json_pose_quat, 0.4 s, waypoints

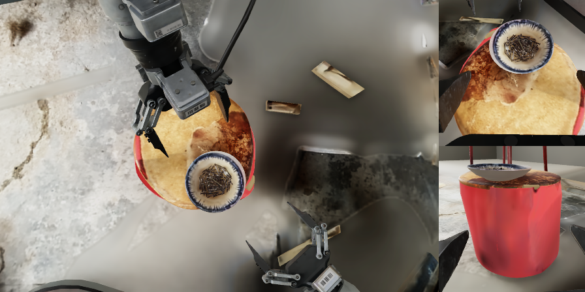R 267 -99 174, 48 87 -12, 88 -47 9, 99. L 348 73 281, -44 -56 -70, -78 63 -1, 100. Camera 271 106 835, 14 -12 -98, 33 -93 16
{"right": {"position": [0.267, -0.099, 0.174], "rotation": [0.311, -0.627, -0.408, -0.586], "gripper": 0.099}, "left": {"position": [0.348, 0.073, 0.281], "rotation": [0.346, 0.396, -0.833, 0.169], "gripper": 0.100}}

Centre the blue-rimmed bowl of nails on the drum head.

{"right": {"position": [0.267, -0.100, 0.174], "rotation": [0.310, -0.627, -0.408, -0.586], "gripper": 0.100}, "left": {"position": [0.314, 0.029, 0.221], "rotation": [0.344, 0.395, -0.836, 0.165]}}
